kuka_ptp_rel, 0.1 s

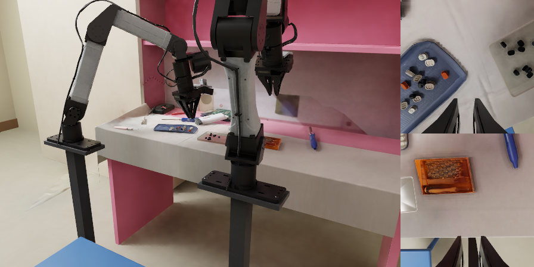R joints 6 69 71 -73 2 5, 247 -290 197, 32 -1 -95, 0 -100 1, 18. L joints -45 111 86 -55 1 -22, 286 20 74, 12 -14 -98, -39 -92 9, 16. Camera -660 -584 373, 81 49 -31, 51 -86 0

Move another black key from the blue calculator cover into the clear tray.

R: GRIP(16.6)
L: PTP_REL {A1 1.65, A2 0.40, A3 0.52, A4 -2.58, A5 -0.66, A6 -2.77}
L: GRIP(15.6)
